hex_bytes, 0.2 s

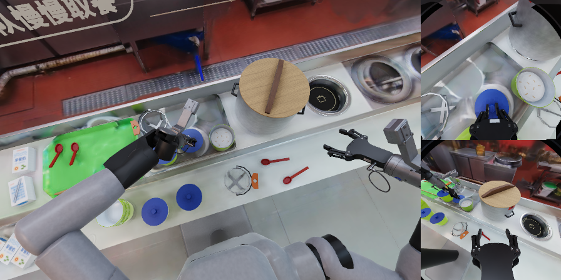R 391 581 208, -52 57 63, 76 -3 65, 70. L -87 793 292, 19 90 38, 89 0 -45, 19. Camera 845, 0 94 34, 100 0 0

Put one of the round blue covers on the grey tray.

8008008008008008000007EA801837800800800FFF
